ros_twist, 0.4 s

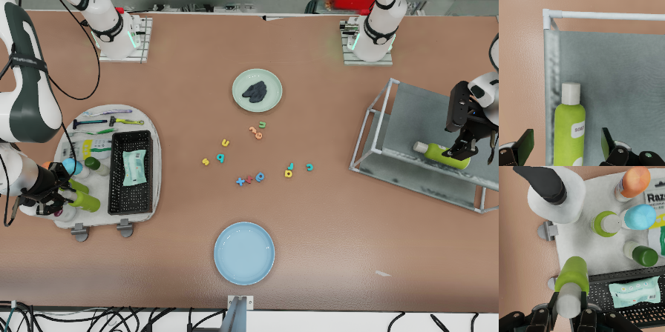R 696 -465 240, 0 3 -100, -100 5 0, 27. L 550 571 282, -1 -5 -100, -95 32 0, 76. Camera 882 21 1035, -33 0 -95, 0 100 1

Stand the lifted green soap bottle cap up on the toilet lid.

right_twist: {linear: {x: 0.002, y: -0.005, z: -0.029}, angular: {x: -0.01, y: -0.01, z: 0.00}}
right_gripper: {position: 0.000}
left_twist: {linear: {x: 0.006, y: 0.029, z: 0.000}, angular: {x: 0.04, y: -0.02, z: -0.03}}
left_gripper: {position: 0.076}
